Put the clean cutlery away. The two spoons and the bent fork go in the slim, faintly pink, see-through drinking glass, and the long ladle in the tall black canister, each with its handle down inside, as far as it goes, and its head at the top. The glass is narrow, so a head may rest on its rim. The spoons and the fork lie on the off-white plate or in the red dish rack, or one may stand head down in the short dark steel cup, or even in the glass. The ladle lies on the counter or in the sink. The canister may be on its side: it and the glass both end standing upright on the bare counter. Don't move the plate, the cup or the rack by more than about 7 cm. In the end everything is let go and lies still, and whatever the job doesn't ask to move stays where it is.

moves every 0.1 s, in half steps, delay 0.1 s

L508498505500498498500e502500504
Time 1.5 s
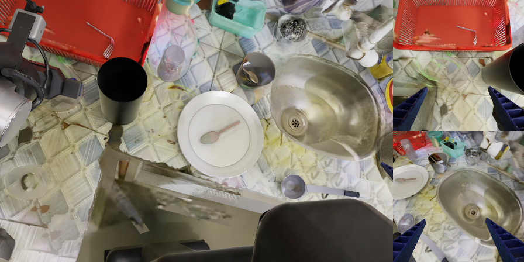C569 R669658292453557567583501556104e664596195 L460660322510582556598500482104e434640239

L528496521503496494500e508502519
L559490539507492487500e519506536
L588482552510490481500e530504551
L613474558510488479500e538500564
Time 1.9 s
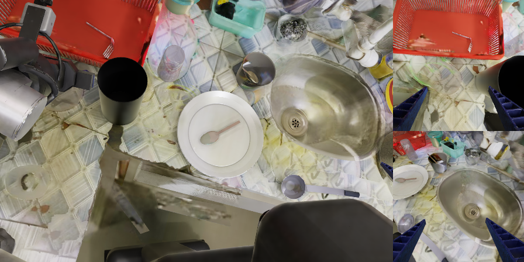C569 R669658292453557567583501556104e664596195 L468659328513580559599494487104e436640244

L631464560510490477500e546492572
L644458555512492477500e552486573
L642454547512494479500e554482569
L640454533512496481500e553478561
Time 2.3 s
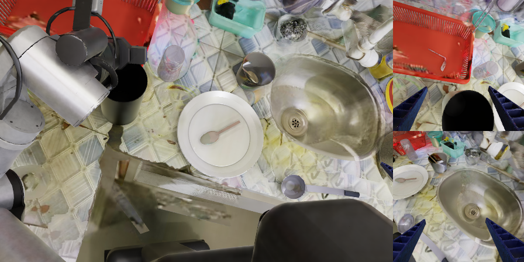C569 R669658292453557567583501556104e664596195 L494651339520572566597477495104e445638258

L620458523512498483500e548476550
L595466513509500489500e537480537
L558480505505500494500e526484524
L524490502e511492511
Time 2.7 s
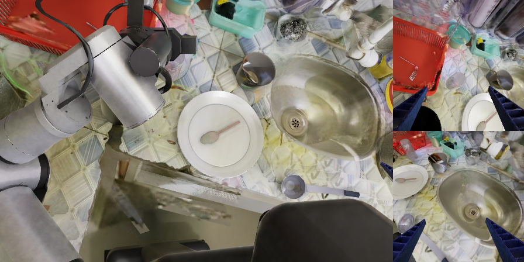C569 R669658292453557567583501556104e664596195 L516644343526565571594467495104e454635267

L506498501
hold
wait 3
L508506505498498498500e506504503
L526526518497492492500e519514508
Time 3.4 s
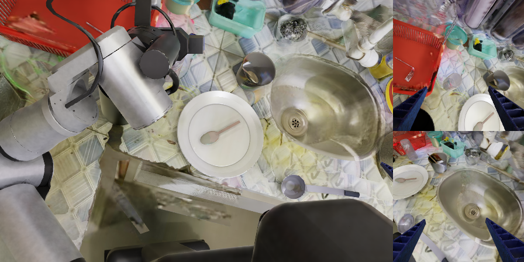C569 R669658292453557567583501556104e664596195 L518643344527565571594467495104e456635268

L555556535495484484500e537528515
L582582543494480479500e557540519
L607602540494480477500e571546518
L626612531496482478500e581550515
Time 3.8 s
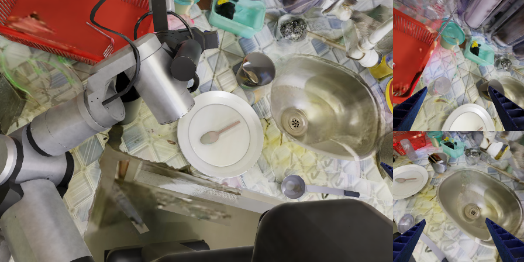C569 R669658292453557567583501556104e664596195 L531655352526563573589455508104e464640271

L639612514500486480500e587550510
L645604497504492482500e586546504
L642590481505500484500e581538497
L625572473507504489500e569530494
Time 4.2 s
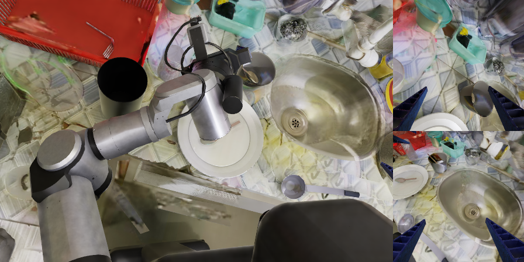C569 R669658292453557567583501556104e664596195 L560675354529557577579441514104e481649273

L599552471507504491500e555522493
L560532479505502494500e533514495
L523514492e512506497
L502504500
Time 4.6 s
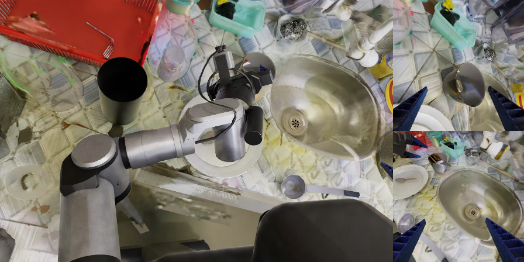C569 R669658292453557567583501556104e664596195 L577684349534552579576436510104e491654272

hold
hold
hold
L502504504498500498476
L503508506498498496476
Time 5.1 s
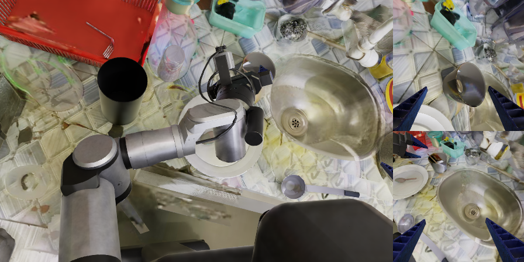C569 R669658292453557567583501556104e664596195 L578684350534552579576436510099e492654272

L505510509498496496461
L505510509498496496473
L505510510498496496460e503486508
L505510510498496496473e503484510
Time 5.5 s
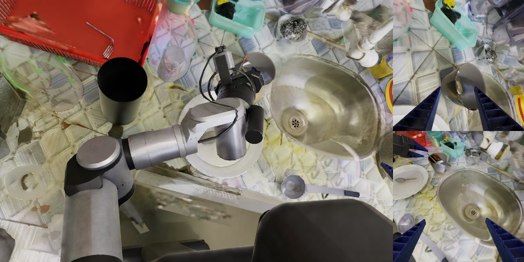C569 R669658292453557567583501556104e664596195 L579686351534552579573433513051e493654272

L503508510498498498472
L503510510498498498484
L507510511500498498491
L507508513
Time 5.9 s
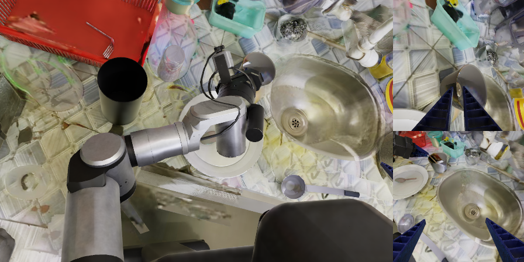C569 R669658292453557567583501556104e664596195 L580688353533552579572432514018e494652273

L503506506e503482510
L502502502500500500484e497482510
L498500502500502502484
L498502502500500502494
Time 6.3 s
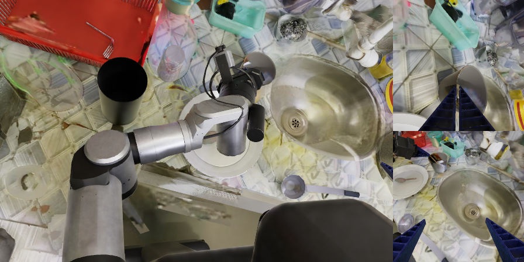C569 R669658292453557567583501556104e664596195 L581689354533551579571431515005e495650274

L496502502
hold
hold
L494490501
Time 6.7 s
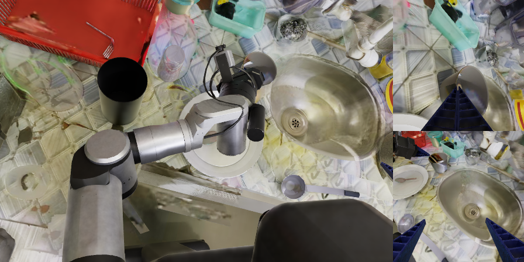C569 R669658292453557567583501556104e664596195 L581688354533551579572432514002e495650274

L490480501
L488470505
L490468503
L492474503
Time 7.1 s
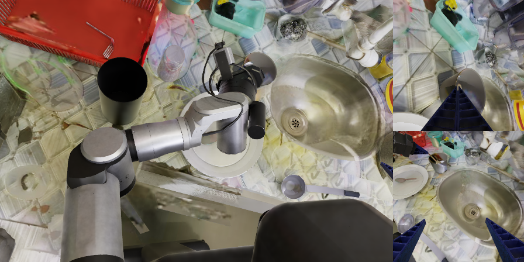C569 R669658292453557567583501556104e664596195 L579685354532552579572432515002e494648275

L496486502e489482509
L498494502e493486507
hold
hold
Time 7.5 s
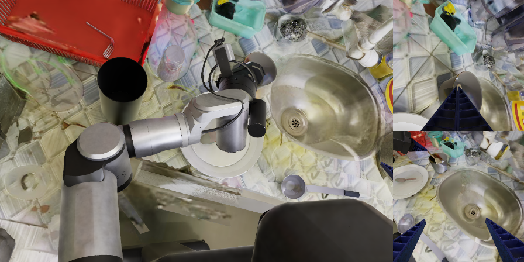C569 R669658292453557567583501556104e664596195 L578683355532552579572432515002e492646276

hold
L504478504512510503499e486496501
L511424509541532514499e458490502
L521366494576556529499e428480502
L533342451597572539499e408472496
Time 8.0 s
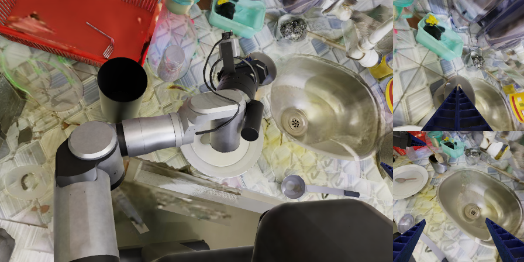C569 R669658292453557567583501556104e664596195 L580671356542537583577438488002e487644276

L537358401600574545499e405470489
L531400380585564542499e419472485
L520446405554542527499e449480487
L506482458521516510499e478492494
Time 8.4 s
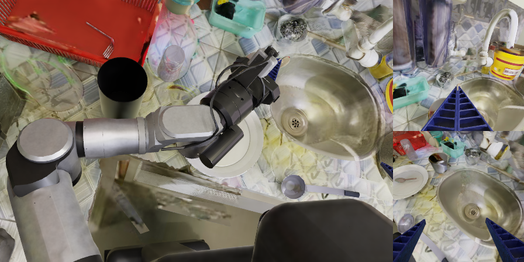C569 R669658292453557567583501556104e664596195 L586646339574503567567489427002e471639275

L501500490
hold
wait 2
R498500502500502502500e500502500
R495502508499506510500e502510500
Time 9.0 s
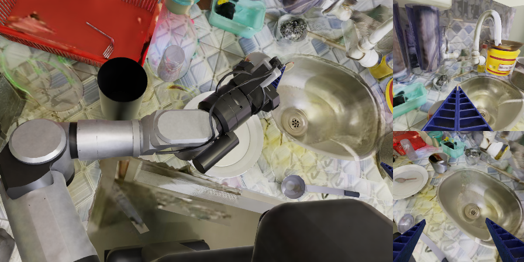C569 R669658292453557567583501556104e664597195 L587644335577502564564495424002e468638274

R489506513500512522500e506520501
R484508521499518532500e510532501
R477510528496522542500e512540503
R471510538496524550500e513548507
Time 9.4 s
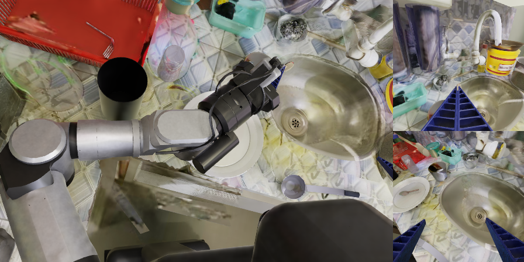C569 R666659296450549572586517548104e665601195 L587644335577502564564495424002e468638274

R464512543493524558500e515556511
R456512548488524565500e515562517
R449512554485522573500e514564523
R441512557483518577500e513566531
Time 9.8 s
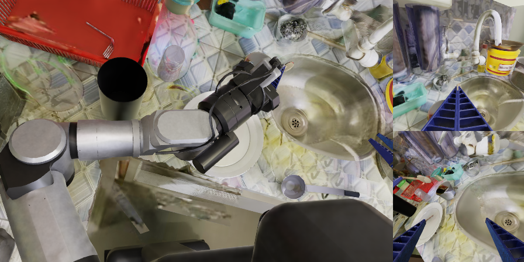C569 R658661305446531578576557530104e668612198 L587644335577502564564495424002e468638274

R434512560479514578500e511566537
R426508564475510578500e508564545
R420504563471506578500e506560551
R414502563469500576500e503556554
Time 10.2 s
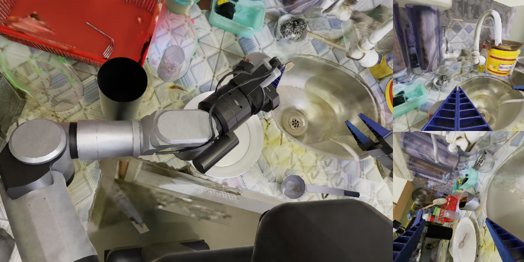C569 R645663317442512580534594510104e670625206 L587644335577502564564495424002e468638274

R408500560468496571500e501550560
R409498556466492567500e496544562
R409496550464490563500e494536562
R414494545465488555500e493528560
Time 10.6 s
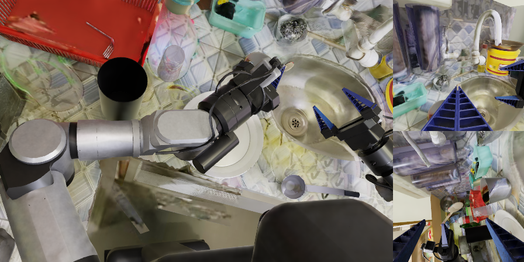C569 R626663329436500577482597485104e670635218 L587644335577502564564495424002e468638274

R416494537468488547500e493522556
R425494533470488540500e491518551
R434494524475488534500e492514545
R448494519480490526500e493508537
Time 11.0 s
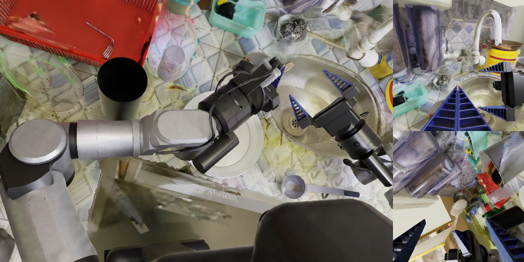C569 R610661336430495572455580461104e668639228 L587644335577502564564495424002e468638274

R463500515482492518500e494504528
R479500508491496509500e497502516
R494500503e499502506
hold
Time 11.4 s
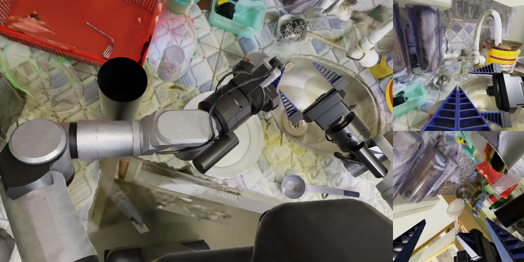C569 R604660339428494569448571452104e667640233 L587644335577502564564495424002e468638274

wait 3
R493500505500500500494
R491498511500500500494
R489500509500500500488
R491502509500500500488
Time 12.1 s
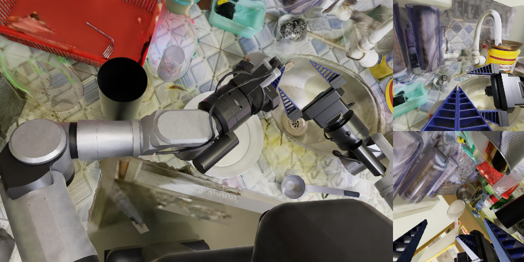C569 R603660340428494569448571452096e667641234 L587644335577502564564495424002e468638274

R491502507500498500488
R493500507500500500488
R493500507500500500488
R491500505500500500488
